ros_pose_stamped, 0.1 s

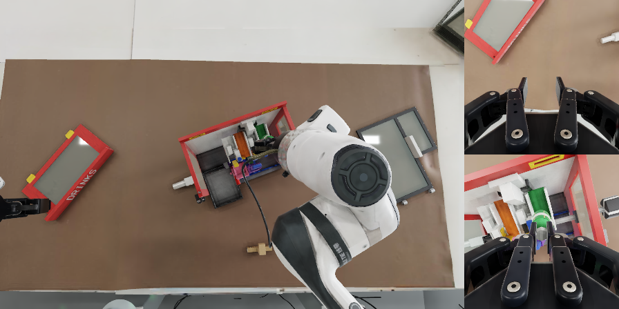R 571 -93 280, 31 12 -94, 9 -99 -10, 14. L 421 419 341, 0 1 -100, 6 -100 0, 41. Camera 451 20 890, 14 -2 -99, 0 -100 2
right_pose: {position: {x: 0.5711, y: -0.0926, z: 0.2800}, orientation: {x: -0.985, y: -0.036, z: -0.160, w: 0.058}}
right_gripper: {position: 0.0142}
left_pose: {position: {x: 0.4212, y: 0.4188, z: 0.3414}, orientation: {x: -1.000, y: -0.030, z: -0.001, w: 0.003}}
left_gripper: {position: 0.0407}

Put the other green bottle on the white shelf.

right_pose: {position: {x: 0.5789, y: -0.0916, z: 0.2787}, orientation: {x: -0.983, y: -0.041, z: -0.172, w: 0.053}}
right_gripper: {position: 0.0003}
